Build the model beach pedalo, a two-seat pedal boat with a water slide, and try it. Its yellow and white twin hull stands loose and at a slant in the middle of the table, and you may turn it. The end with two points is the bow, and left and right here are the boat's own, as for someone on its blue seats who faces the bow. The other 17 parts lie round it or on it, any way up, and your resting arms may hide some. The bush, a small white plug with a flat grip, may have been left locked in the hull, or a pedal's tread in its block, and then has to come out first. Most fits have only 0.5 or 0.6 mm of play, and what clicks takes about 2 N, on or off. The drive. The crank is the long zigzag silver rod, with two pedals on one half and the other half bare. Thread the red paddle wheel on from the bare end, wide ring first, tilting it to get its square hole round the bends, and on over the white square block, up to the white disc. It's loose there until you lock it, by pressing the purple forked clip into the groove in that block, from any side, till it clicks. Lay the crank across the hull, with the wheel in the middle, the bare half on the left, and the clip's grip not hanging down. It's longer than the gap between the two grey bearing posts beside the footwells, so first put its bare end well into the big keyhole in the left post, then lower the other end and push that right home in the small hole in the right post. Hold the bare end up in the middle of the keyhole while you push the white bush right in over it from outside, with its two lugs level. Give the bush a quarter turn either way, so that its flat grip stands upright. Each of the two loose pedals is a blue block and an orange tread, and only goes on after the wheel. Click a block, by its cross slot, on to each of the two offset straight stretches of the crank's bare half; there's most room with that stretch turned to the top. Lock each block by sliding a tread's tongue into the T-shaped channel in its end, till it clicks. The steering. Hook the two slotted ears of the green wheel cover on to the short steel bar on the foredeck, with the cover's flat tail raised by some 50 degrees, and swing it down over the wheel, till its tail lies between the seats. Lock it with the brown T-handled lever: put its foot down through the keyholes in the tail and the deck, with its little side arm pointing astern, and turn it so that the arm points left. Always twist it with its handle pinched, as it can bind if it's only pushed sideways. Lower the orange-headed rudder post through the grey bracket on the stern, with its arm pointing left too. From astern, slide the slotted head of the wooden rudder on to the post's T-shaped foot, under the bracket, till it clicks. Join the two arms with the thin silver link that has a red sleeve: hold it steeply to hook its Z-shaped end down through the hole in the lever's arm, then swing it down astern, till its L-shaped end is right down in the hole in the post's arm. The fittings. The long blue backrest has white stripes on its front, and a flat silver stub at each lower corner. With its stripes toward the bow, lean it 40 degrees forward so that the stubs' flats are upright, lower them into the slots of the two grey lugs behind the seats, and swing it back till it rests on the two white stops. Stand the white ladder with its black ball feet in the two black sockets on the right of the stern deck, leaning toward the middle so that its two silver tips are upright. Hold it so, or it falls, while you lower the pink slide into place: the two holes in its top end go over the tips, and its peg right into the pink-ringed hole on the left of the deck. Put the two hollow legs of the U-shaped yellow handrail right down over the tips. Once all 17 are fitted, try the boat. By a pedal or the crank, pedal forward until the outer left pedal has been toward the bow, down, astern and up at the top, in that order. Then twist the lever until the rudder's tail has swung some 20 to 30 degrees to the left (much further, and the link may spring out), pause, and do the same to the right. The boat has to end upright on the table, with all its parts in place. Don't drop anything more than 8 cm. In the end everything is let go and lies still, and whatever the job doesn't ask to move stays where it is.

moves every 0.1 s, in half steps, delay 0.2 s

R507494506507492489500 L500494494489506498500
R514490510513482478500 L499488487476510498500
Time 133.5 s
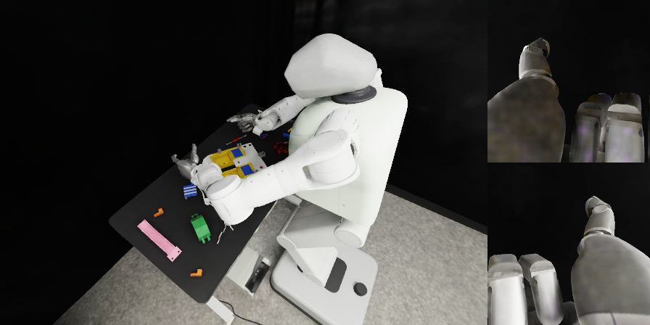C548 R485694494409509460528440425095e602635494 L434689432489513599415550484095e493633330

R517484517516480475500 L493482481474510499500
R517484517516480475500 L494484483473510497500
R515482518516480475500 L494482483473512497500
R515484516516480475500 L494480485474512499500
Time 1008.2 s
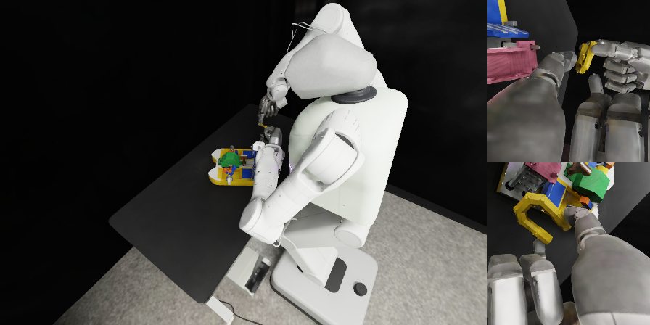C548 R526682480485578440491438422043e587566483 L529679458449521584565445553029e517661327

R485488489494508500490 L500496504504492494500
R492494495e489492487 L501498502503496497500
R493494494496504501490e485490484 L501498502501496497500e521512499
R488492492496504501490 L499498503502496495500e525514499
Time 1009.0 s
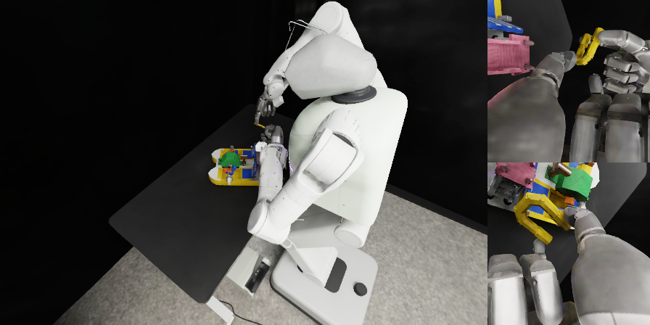C548 R521679476479574436487434426043e584564479 L529678459445520581557439555029e523665327

R493494494e485490482 L499498503501496497500
R493494494498502501490 L498498501501496497500e519510499
R493494494 L500498500e521510499
R493496494498504501490 L503502501500498496500
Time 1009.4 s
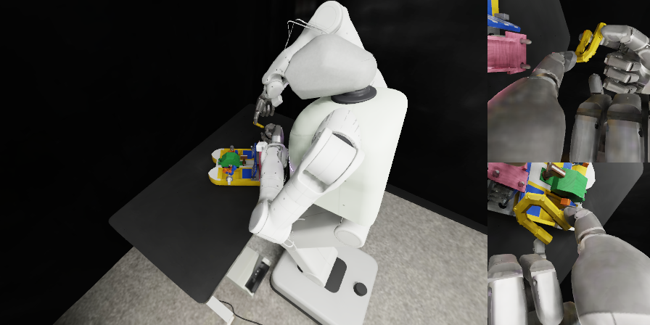C548 R520677475478573435485432428043e583563478 L528677460443520580555437555029e524666328

R494496496 L501500502
R494496496498502501490 L500498500501496497500
R494496496e489494487 L498498501
R494496496496502501490e487492483
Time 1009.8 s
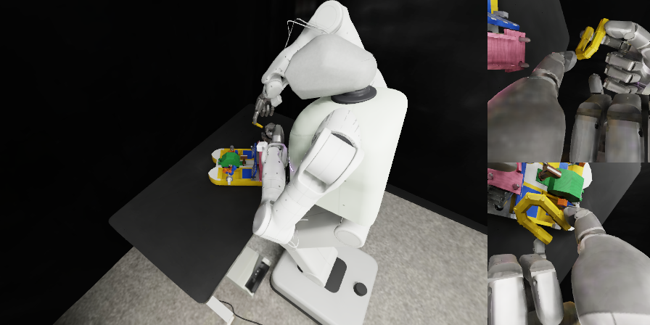C548 R518676474477572435484431429043e582562477 L529677460442520579553436556029e527667328

R494496496 L501500502501498497500
R497496497498502501490 L501498502503496497500
R494496496498504501490
R494496496
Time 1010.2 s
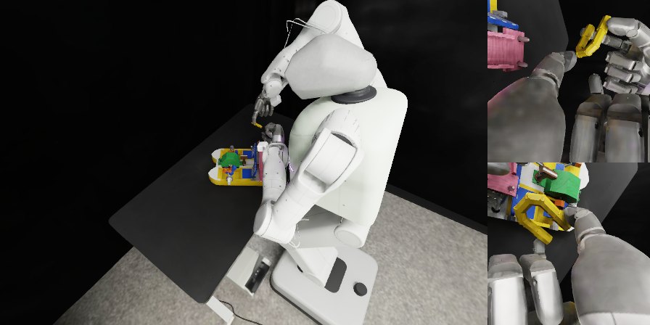C548 R518676474476571434484430430043e581562475 L529677460441520578552435556029e527667328

R496496495497502499490 L499500503501496497500e517508500
R497496497 Le520508501
R497498497e492496490
Re492496490
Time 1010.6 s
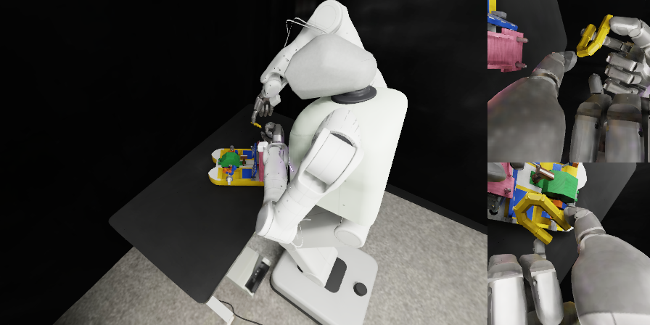C548 R517675473475571434482430431043e581561475 L529677460440520577550434556029e529668328

hold
hold
hold
hold
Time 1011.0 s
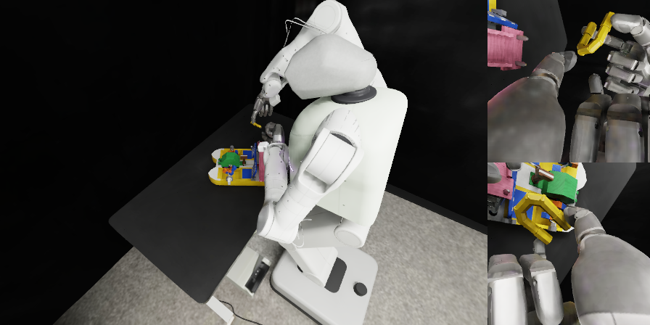C548 R517675473475571434482429432043e580561474 L529677460440520577550434556029e530669328

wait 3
L496500506500500500491
L492502512502500499491
L492502512
L491502510
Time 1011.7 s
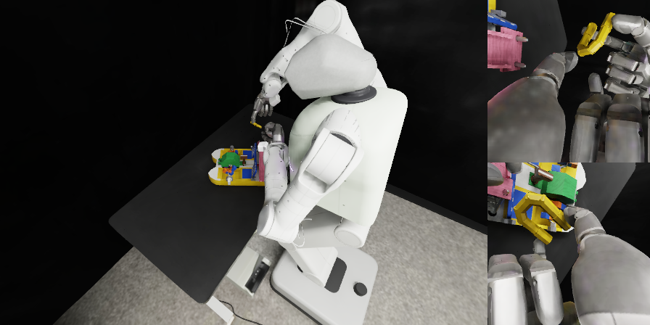C548 R516675473475570434482429432043e580561474 L528677462440520577550434556022e530669329

L493502509
L495500508
L496500506499498498500
L494500507e511506507
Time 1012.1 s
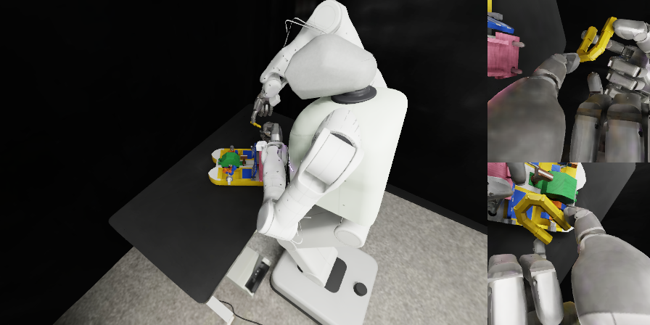C548 R516675473475570434482429432043e580561474 L527678463440520577549433556022e530669331

L494502507
L496502506
L496500506
L496500506
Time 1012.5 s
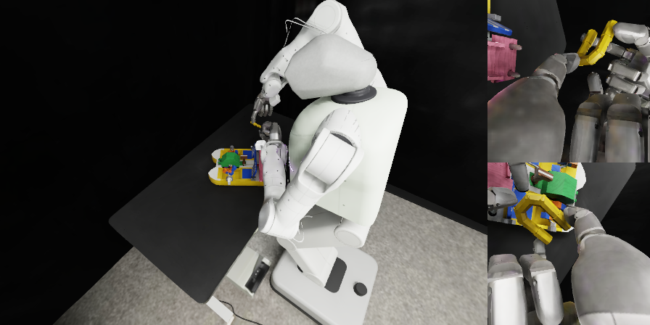C548 R517675473475570434482429432043e580561474 L526678465439521577549433557022e531670332

L496500506
L496500506
L497500503
L497500503
